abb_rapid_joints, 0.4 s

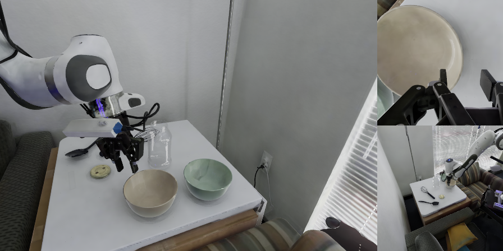R joints 9 40 -4 -105 -17 145 4, 643 37 109, 3 -21 -98, -25 94 -21, 45. Camera 324 -347 498, 76 46 -46, 54 -84 5
MoveAbsJ [9.4,40.3,-3.6,-104.7,-17.1,144.8,4.5], vmax, fine, tool0;
g_MoveTo 45.3;

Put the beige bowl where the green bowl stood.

MoveAbsJ [10.6,39.7,-4.7,-107.6,-18.5,148.0,6.2], vmax, fine, tool0;
g_MoveTo 45.8;
